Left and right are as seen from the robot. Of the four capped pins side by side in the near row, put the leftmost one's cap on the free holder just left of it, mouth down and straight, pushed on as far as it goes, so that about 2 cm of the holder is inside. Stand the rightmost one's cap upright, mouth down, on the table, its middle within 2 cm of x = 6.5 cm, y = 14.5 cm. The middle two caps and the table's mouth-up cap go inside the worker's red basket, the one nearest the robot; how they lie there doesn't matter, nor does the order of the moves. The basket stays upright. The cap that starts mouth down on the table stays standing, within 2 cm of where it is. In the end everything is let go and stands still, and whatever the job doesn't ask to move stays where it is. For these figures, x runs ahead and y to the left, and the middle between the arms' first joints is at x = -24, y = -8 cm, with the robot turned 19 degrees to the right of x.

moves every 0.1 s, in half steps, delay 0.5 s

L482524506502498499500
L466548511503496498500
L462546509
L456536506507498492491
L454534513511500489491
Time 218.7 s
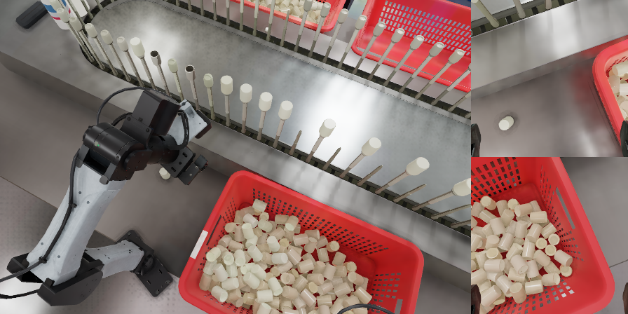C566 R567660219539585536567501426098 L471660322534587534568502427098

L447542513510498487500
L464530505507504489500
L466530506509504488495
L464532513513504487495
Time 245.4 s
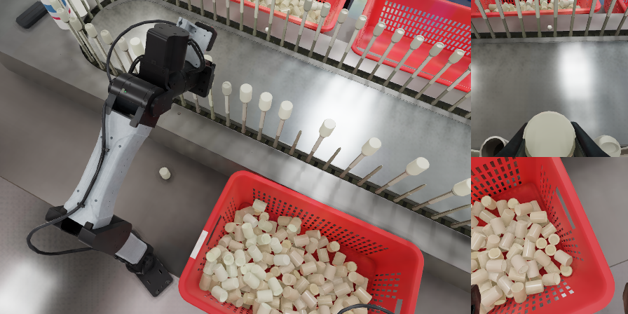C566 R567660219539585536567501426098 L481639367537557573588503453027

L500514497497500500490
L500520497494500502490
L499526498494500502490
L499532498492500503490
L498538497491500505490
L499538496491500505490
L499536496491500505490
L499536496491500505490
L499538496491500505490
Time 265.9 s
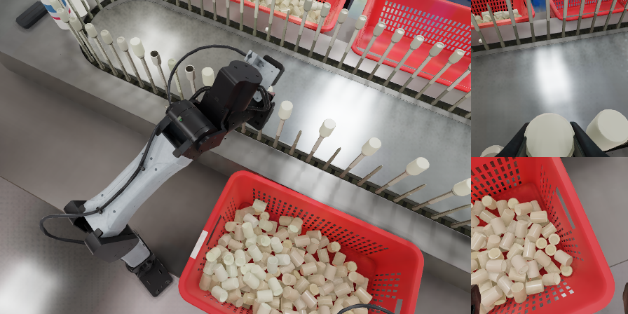C566 R567660219539585536567501426098 L514638348553553566577503436027

L499554414491514512490
L507554421495512509490
L518556425496512508490
L526558432496510508490
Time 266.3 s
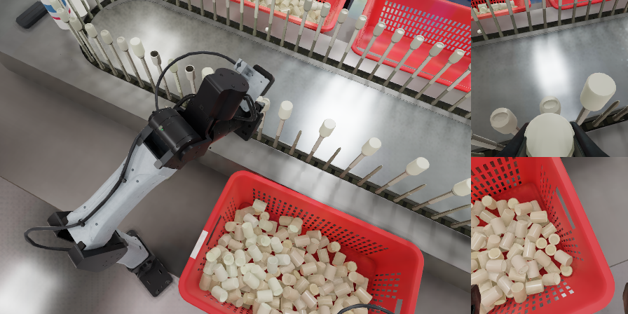C566 R567660219539585536567501426098 L509638340554557562574504433027

L525562435496506508490
L522564437495504506490
L518562435495504506490
L507540457
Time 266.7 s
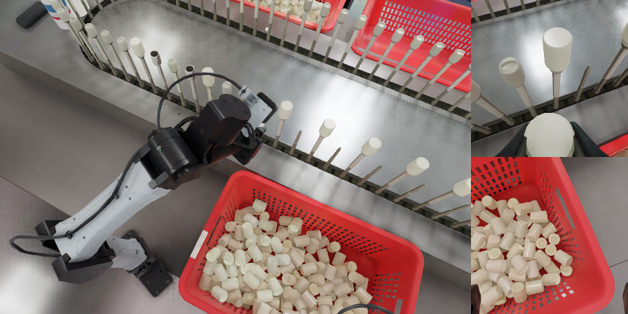C566 R567660219539585536567501426098 L511646327557562554566505425027

L508540458498500504490
L512546453498500504490
L518562438496504508490
L509548455496500505490
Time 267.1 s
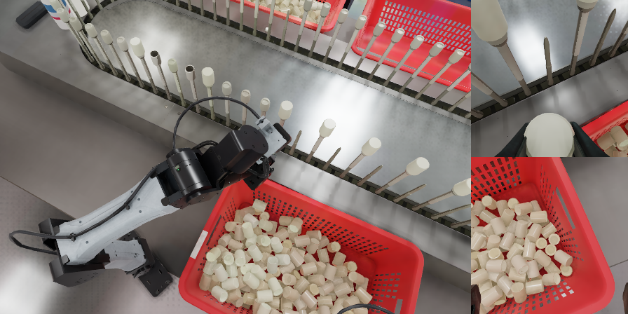C566 R567660219539585536567501426098 L518656316558566547559506419027

L510548457496500505490
L514556453498500507490
L520570441496504508490
L512558460496500508490
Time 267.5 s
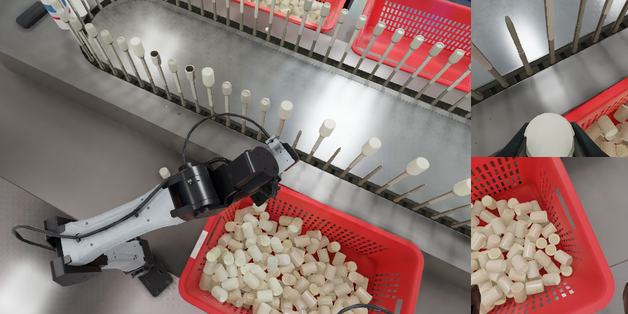C566 R567660219539585536567501426098 L522663308558569543555506416027

L512566460496500511490
L516572455496502511490
L520584441495504514490
L517592444495506514490
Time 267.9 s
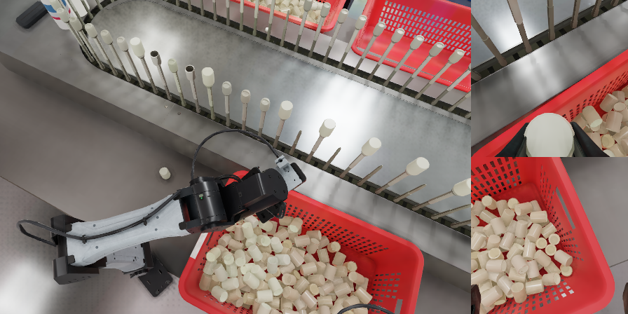C566 R567660219539585536567501426098 L525668300560570539550505414027

L515594448494506512490
L511598449493508513490
L503578462494504512490
L499584463494506512490
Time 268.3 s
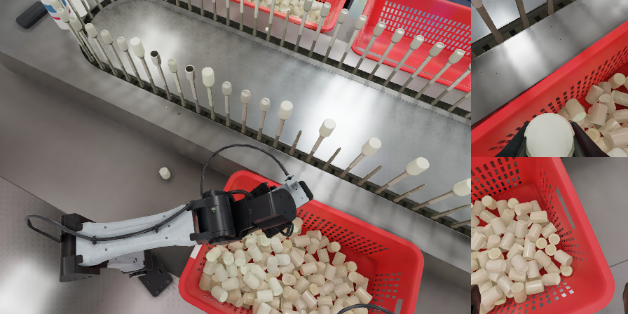C566 R567660219539585536567501426098 L529676293559573534546505411027

L501590462493508511490
L500606457493512513490
L494618459491514517490
L489618463491514517490
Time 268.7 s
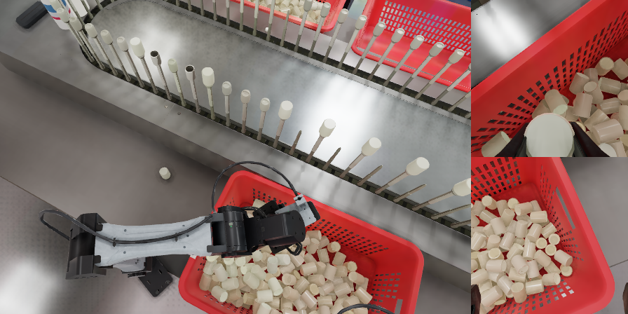C566 R567660219539585536567501426098 L533687286557577530541505409027

L487606467492514516490
L485592471494512515490
L485582474495512514490
L483562478497510510517
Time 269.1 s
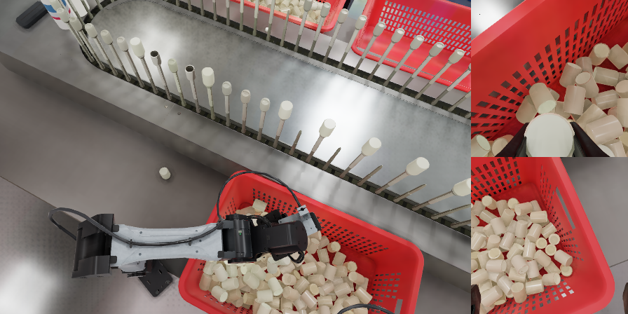C566 R567660219539585536567501426098 L535698282557578525537503407027

L481546482499508508517
L482532483499506508511
L483526485501504507500
L485526487501504507500
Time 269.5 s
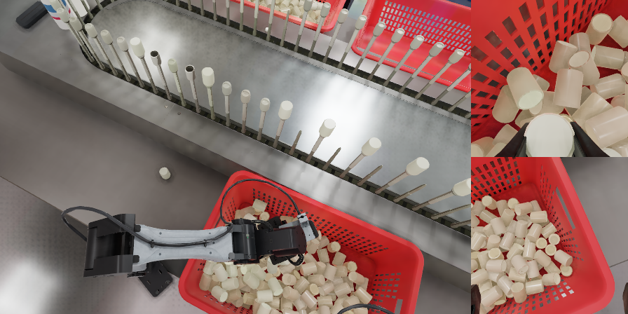C566 R567660219539585536567501426098 L536710280554581520533502405027

L483526488501502507500
L492488486500502503500
L500450487500502500500
L504408499
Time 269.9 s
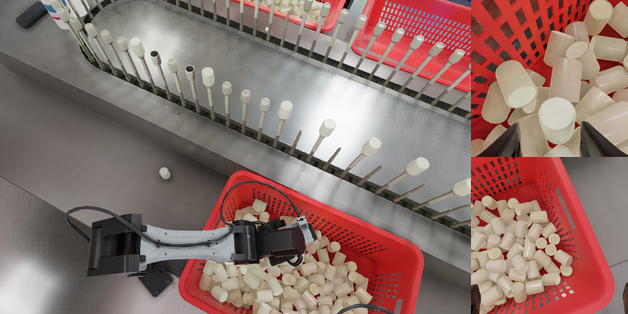C566 R567660219539585536567501426098 L535712279554582519531501405042

L513370510501500489500
L504364525501500489500
L500362543500500487500
L500390543501500489500
